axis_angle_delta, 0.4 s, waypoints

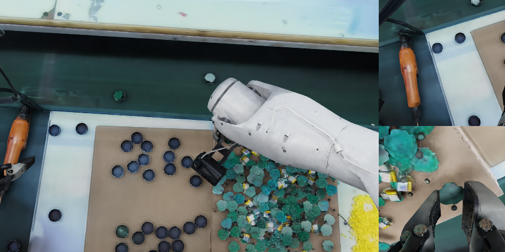R 441 -94 31, 1 -1 -100, 58 81 -1, 20. L 356 348 210, 77 -22 -60, -29 -96 -3, 120. Camera 229 -13 928, 25 2 -97, 7 -100 0

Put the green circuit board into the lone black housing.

right position: -7.0 4.3 -0.2; rotation: 0.04 0.01 -1.00 22.7; gripper: 0.8
